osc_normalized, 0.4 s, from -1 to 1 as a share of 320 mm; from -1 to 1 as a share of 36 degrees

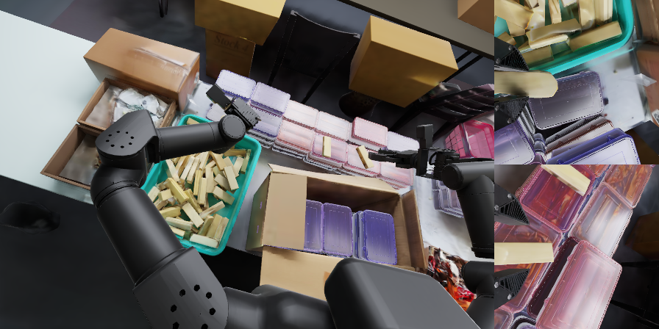R 627 -310 184, 41 36 -84, 55 -83 -9, 55. L 547 305 160, 35 18 -92, 88 -41 26, 33. Camera 100 232 916, 37 -5 -93, 28 -95 16

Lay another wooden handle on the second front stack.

[0.000, 0.000, 0.000, 0.000, 0.000, 0.000, -0.04, 0.182, -0.621, 0.050, -0.216, -0.202, -0.592, 1.00]
